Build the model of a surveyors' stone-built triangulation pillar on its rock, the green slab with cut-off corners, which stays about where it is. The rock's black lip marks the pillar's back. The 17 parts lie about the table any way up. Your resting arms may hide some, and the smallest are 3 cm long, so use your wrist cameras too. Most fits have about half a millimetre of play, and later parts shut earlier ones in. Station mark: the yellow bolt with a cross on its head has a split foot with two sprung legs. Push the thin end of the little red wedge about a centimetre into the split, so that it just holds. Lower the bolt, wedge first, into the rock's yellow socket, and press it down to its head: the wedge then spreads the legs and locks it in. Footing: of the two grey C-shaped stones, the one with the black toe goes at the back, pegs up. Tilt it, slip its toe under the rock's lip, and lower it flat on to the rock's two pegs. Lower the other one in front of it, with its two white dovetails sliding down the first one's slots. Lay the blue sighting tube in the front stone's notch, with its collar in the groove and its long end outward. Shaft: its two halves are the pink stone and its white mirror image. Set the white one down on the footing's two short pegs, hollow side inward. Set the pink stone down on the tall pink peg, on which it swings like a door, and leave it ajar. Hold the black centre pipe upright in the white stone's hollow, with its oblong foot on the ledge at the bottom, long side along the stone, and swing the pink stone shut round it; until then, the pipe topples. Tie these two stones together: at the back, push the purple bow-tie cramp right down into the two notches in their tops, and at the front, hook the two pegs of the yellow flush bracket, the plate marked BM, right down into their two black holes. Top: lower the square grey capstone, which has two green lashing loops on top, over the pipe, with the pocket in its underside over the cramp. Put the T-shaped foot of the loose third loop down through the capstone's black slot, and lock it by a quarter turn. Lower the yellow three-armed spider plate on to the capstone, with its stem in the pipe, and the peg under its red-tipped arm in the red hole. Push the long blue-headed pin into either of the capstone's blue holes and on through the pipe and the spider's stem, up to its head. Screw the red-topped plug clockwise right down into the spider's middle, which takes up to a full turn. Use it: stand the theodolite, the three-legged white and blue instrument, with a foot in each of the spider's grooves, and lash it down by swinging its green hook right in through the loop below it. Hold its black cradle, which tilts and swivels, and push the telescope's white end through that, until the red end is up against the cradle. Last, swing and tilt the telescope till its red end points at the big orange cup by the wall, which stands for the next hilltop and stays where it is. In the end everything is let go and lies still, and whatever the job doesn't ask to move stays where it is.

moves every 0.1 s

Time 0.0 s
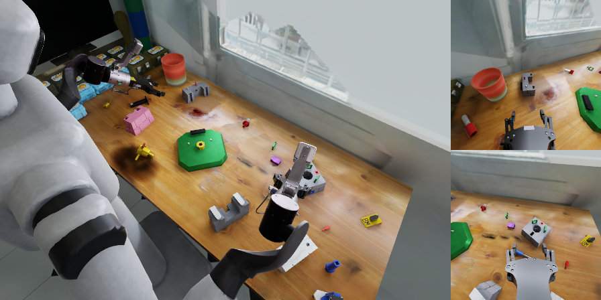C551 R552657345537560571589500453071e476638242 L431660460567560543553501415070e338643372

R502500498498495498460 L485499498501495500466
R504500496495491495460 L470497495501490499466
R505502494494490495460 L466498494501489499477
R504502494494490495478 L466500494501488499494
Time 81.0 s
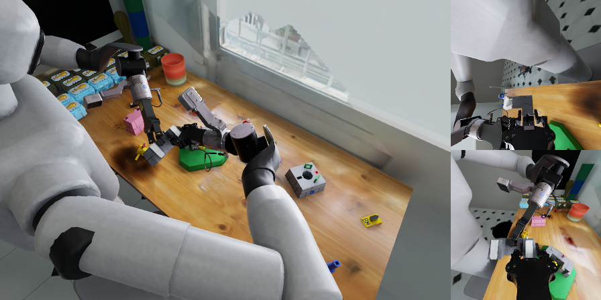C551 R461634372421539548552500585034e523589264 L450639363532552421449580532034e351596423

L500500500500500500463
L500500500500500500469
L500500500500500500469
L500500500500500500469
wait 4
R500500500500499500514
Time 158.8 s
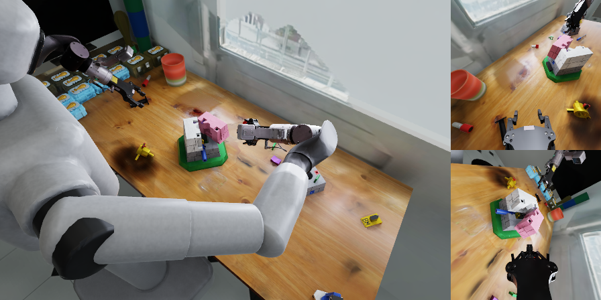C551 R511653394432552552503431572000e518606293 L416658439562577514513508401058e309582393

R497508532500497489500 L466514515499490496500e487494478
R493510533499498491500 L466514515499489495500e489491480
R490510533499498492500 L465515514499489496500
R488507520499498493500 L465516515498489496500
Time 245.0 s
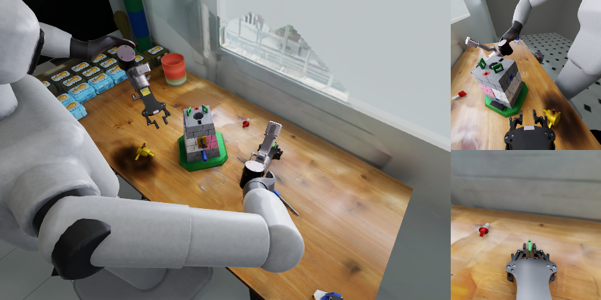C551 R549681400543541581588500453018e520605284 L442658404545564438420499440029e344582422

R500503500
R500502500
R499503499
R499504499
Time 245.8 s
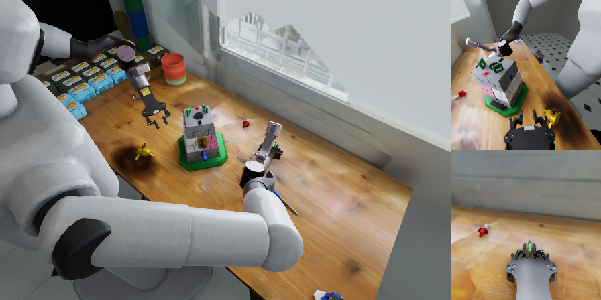C551 R549681400543540581588501453018e519606285 L442658404545564438420499440029e344582422

hold
hold
hold
R500501499499500500491
R500500498498499500491
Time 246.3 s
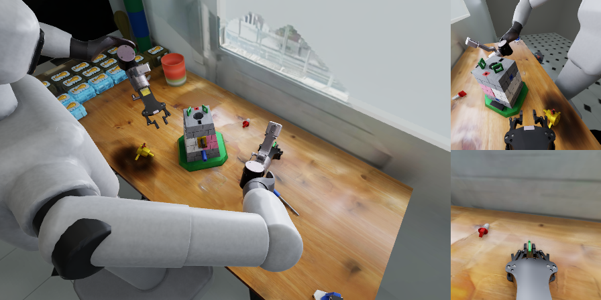C551 R549682400543540581588500453012e519606285 L442658404545564438420499440029e344582422

R500500498499499500494
hold
hold
hold
hold
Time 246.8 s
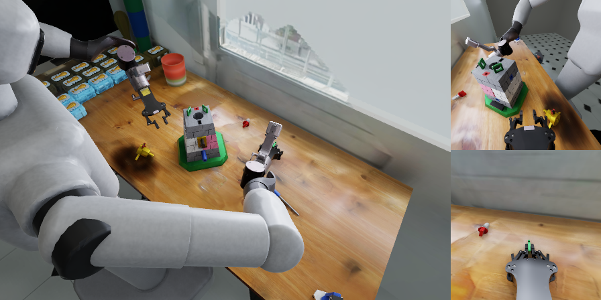C551 R549682400543541581588500453008e520605284 L442658404545564438420499440029e344582422

R499500500500500500491
R499500500500500500491
R500500500500500500494
R500500500500500500495
R500500500500500500495
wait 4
R499477497
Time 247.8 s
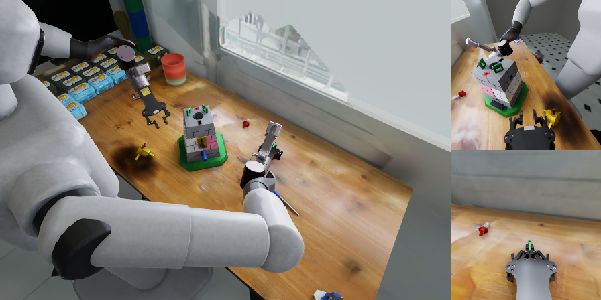C551 R548681399542541581589500454006e520604283 L442658404545564438420499440029e344582422

R497455495
R494448503504495495495
R488456511508490490495
R484466512509488489495e500499490
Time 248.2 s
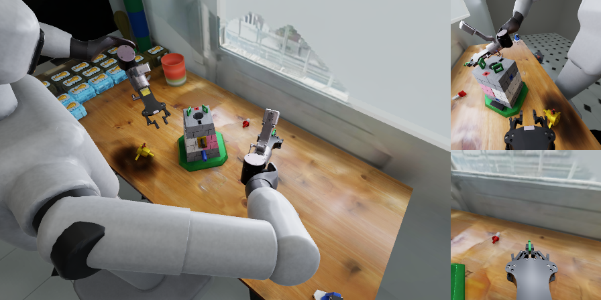C551 R544663401538532587592494462006e522598278 L442658404545564438420499440029e344582422

R484469511509487489495e499501491
R484470510509488490495
R482471509508488489495
R480471508508487489495
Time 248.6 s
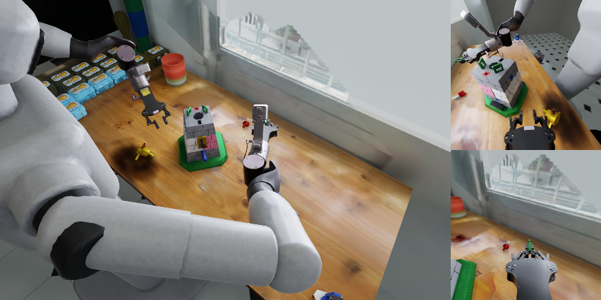C551 R537651405524515596596483479006e522598276 L442658404545564438420499440029e344582422

R481472507508487489495
R481474506507487488495
R481475505507487488495
R481475504507488488495e500501497
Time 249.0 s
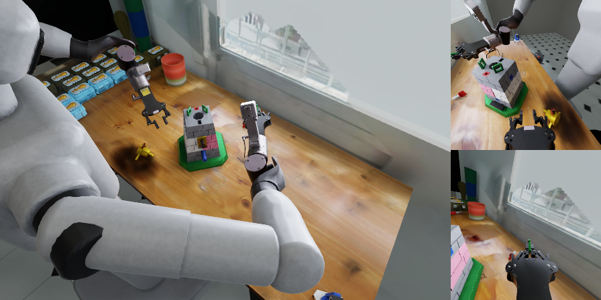C551 R527640408506502600595468495006e523596275 L442658404545564438420499440029e344582422

R481476503507488488495e500502497
R480477502507488488495
R480478502506488488495
R479478501506487487494
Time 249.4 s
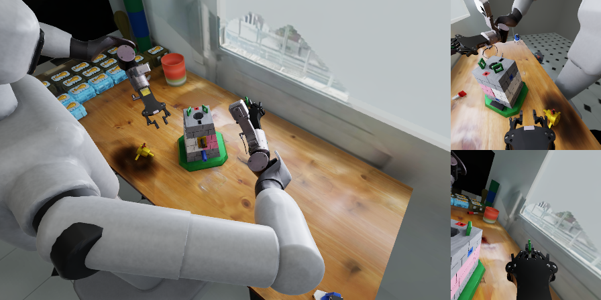C551 R518631408486493599587451509006e523596275 L442658404545564438420499440029e344582422

R478480500506487487494
R478482499506488487494
R478482499506488487494
R478484498506487487494
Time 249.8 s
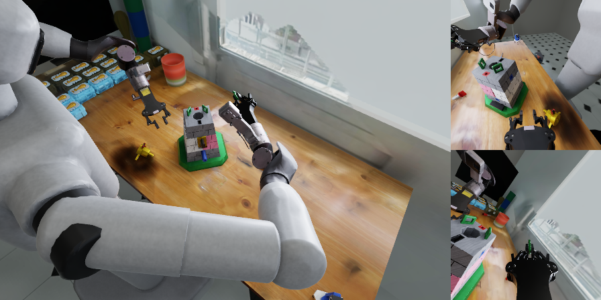C551 R508625407466490594573435519006e523594277 L442658404545564438420499440029e344582422

R479485497505487486494
R479485497505488486494
R479484497506488486494e500499503
R479487496505488486494e500500503
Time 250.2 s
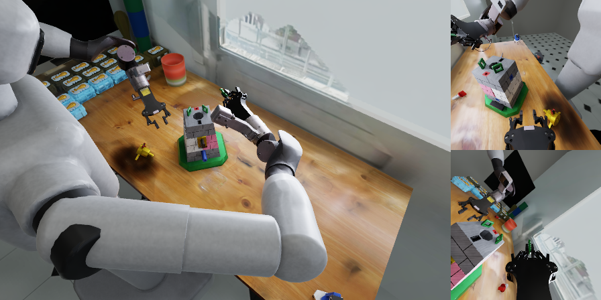C551 R498620405447492585554420526006e524592279 L442658404545564438420499440029e344582422

R481489495505489486494
R481490495505489485494
R482489495505489485494
R483491495504489485494
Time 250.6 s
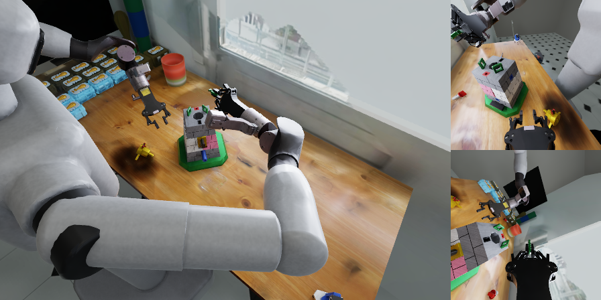C551 R490618402433501574531409528006e524590280 L442658404545564438420499440029e344582422

R483493494504489485494
R484494494504489485494
R484494494504490485494
R486495494504490484494e500497504
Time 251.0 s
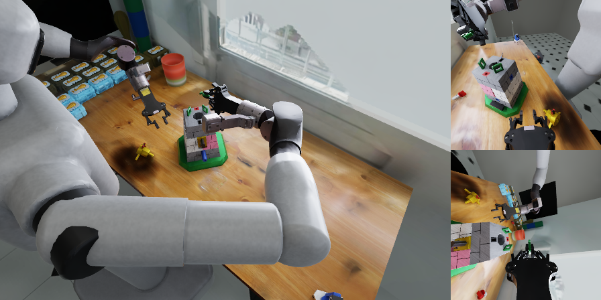C551 R484617398424514563505404527006e524587282 L442658404545564438420499440029e344582422

R485495493504489484494e500497504
R487496494504490485494
R487497494504490484494
R488497494504490483494
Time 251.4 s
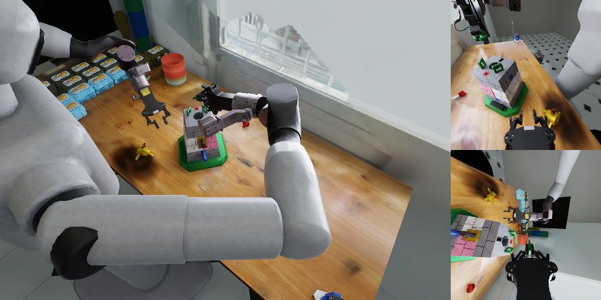C551 R479618395421530553478405521006e524585284 L442658404545564438420499440029e344582422

R488497494504490484494
R491498494503491484494
R492499494503492483494
R493499495504492482494
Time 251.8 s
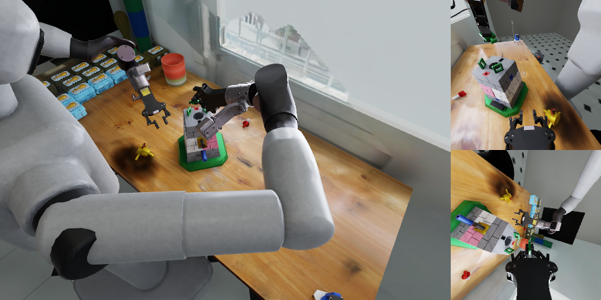C551 R476619392424547545453413514006e524581286 L442658404545564438420499440029e344582422

R493499494504491483494
R495499495503491483494
R496500496503492482494e499480505
R497499497504492482494e498478504
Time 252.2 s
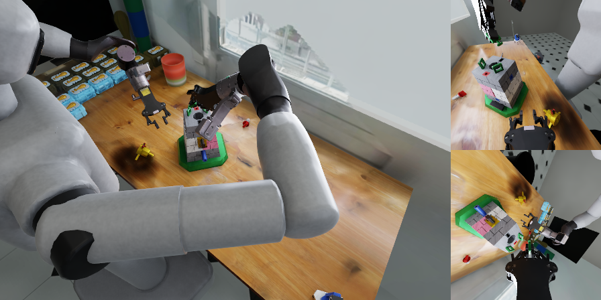C551 R475620390434564538432427504006e524575287 L442658404545564438420499440029e344582422

R498500496504493482494
R498499497503493483494
R499500497503493482494
R501499498503493482494
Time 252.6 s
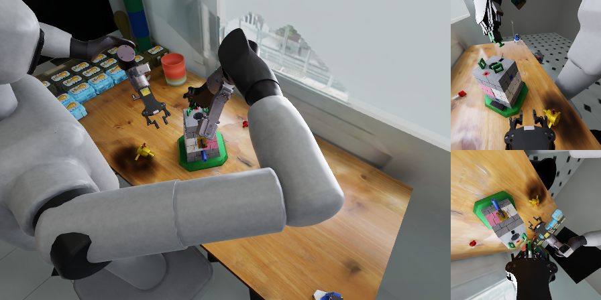C551 R475621388449578536415447494006e523569289 L442658404545564438420499440029e344582422

R501499498503494482494e495476503
R502499499504494481494e494472503
R503498498504494481494
R504497499503495481494
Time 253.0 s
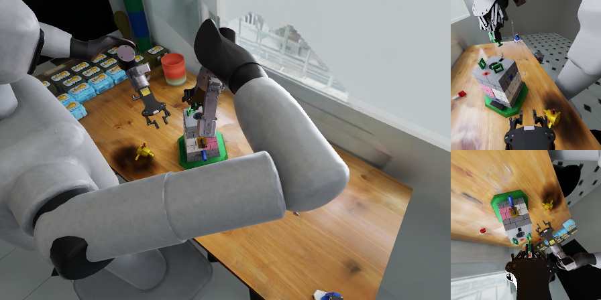C551 R477621388468588536405472485006e521560290 L442658404545564438420499440029e344582422

R504497501503495481494
R503497501504495481494
R504497501504495481494e490473503
R502506500502496489494e492480502
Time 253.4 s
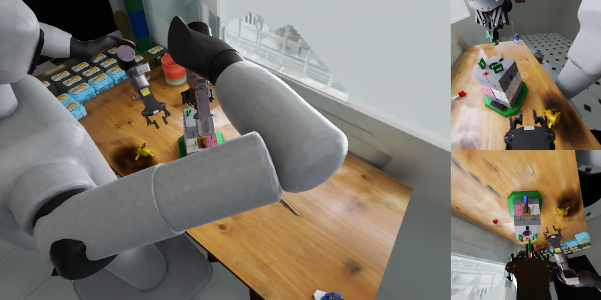C551 R479621388488591539402497478006e519553292 L442658404545564438420499440029e344582422

R500512500501498496494
R499515499
R498513499
R499510499
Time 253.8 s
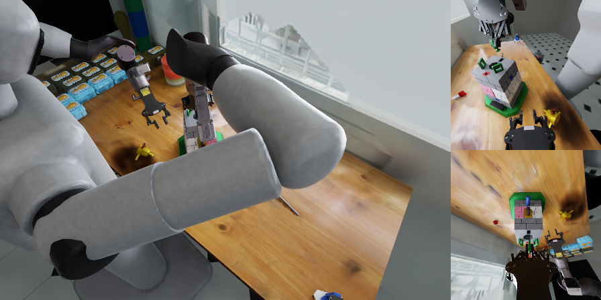C551 R479626388490591540403499477006e518552292 L442658404545564438420499440029e344582422

R500509499e497492501
R500508500500500499494e496490502
R500506500
R499506500
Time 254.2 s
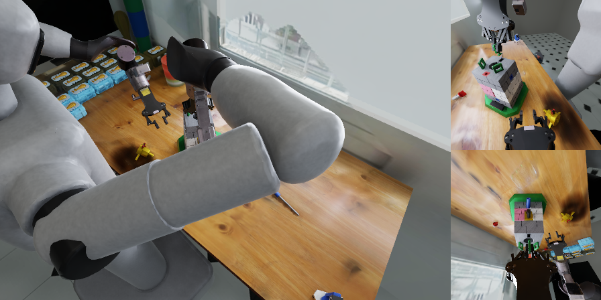C551 R479629388491591540403500477006e517551293 L442658404545564438420499440029e344582422

R499506500
R499504500
Re498495500
Re498495500
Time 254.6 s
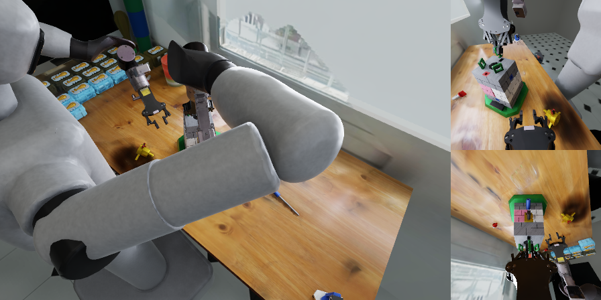C551 R479631388491591540403500477006e517551293 L442658404545564438420499440029e344582422

hold
hold
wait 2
R499501501
R499503501
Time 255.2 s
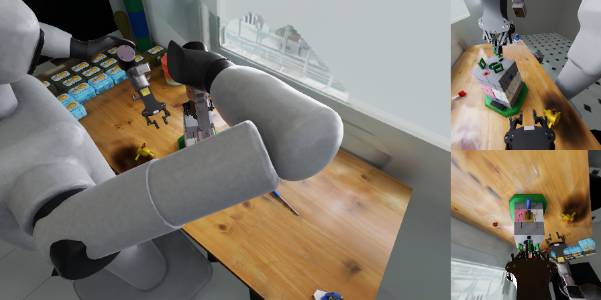C551 R479631388491591540403500477006e517550293 L442658404545564438420499440029e344582422

R499504500
R499505500
R499505500
R499506500
